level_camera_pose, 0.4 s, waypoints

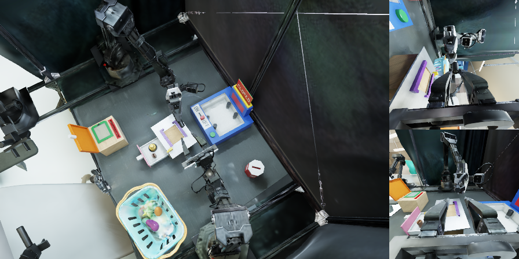R -25 1011 285, -51 -8 86, 86 0 51, 37. L -59 999 350, 31 0 -95, 0 -100 0, 18. Camera 1193, 0 95 30, 100 0 0
R494753321449492586586500551037 L485750338531500405500400500018

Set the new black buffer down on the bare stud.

R494751322449489585586501551037 L485750338531500405500400500013
